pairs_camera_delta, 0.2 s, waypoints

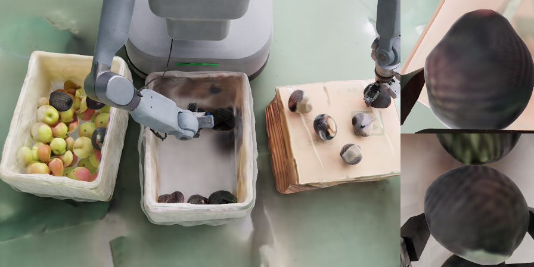R -15 -55 2014, 13 -9 99, 8 99 8, 87. L 648 -129 1871, 15 45 88, -74 64 -20, 101. Camera 1924, 2 -34 -94

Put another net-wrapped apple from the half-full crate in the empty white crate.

R: position x=+0 y=+2 z=+6 rotation rx=+0.0 ry=+0.1 rz=-0.2 grip=-11 | L: position x=+0 y=+1 z=+1 rotation rx=+0.1 ry=+0.1 rz=+0.2 grip=+1
